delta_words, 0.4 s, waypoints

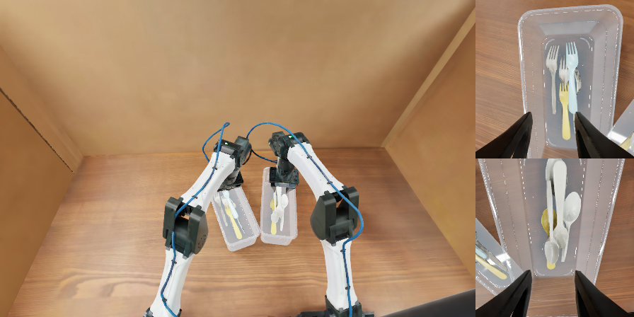R 171 736 490, 1 100 -3, 99 -2 -12, 42. L -44 730 493, -18 97 19, 94 11 34, 42. Camera 891, 1 75 66, 100 -1 0

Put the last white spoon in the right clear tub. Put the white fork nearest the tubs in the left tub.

R up 5 tipaway 1 open 1 L down 1 tipaway 0 open 1
